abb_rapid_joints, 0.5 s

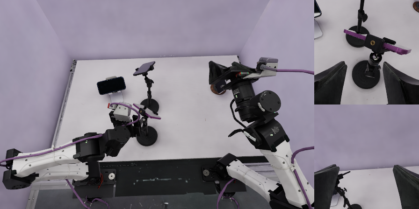R joints 31 44 70 -11 21 11, 245 -224 495, 96 14 26, 22 -93 -29, 87. L joints -77 47 47 -28 -54 -31, 178 99 257, 91 -32 -28, -29 -95 13, 56. Camera -185 7 963, 52 -1 -85, -3 -100 -1
T_ROB_R: MoveAbsJ [31.1,43.5,70.0,-10.6,21.4,11.4], vmax, fine, tool0;
T_ROB_R: g_MoveTo 86.6;
T_ROB_L: MoveAbsJ [-76.9,47.5,47.4,-27.7,-54.1,-31.4], vmax, fine, tool0;
T_ROB_L: g_MoveTo 56.0;

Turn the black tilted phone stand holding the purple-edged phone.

T_ROB_L: MoveAbsJ [-88.3,50.4,36.2,-24.6,-66.1,-43.5], vmax, fine, tool0;
T_ROB_L: g_MoveTo 55.7;
